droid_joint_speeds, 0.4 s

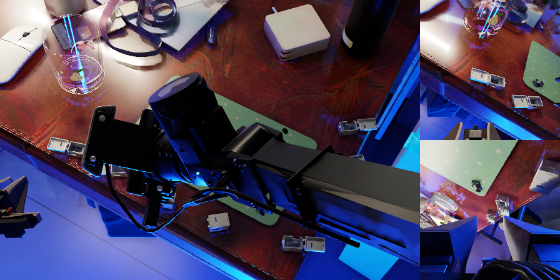R joints 44 116 78 -6 -7 -42, 373 85 48, 41 58 -70, -91 17 -39, 30. L joints -8 68 13 31 9 -21, 319 224 62, 86 -29 -43, -11 -91 40, 17. Camera 0 1 704, 52 -2 -85, 1 -100 3

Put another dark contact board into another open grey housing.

[-0.28, 0.25, 0.23, -0.13, -0.89, 0.16, 0.66, 0.00, 0.00, 0.00, 0.00, 0.00, 0.00, 0.87]
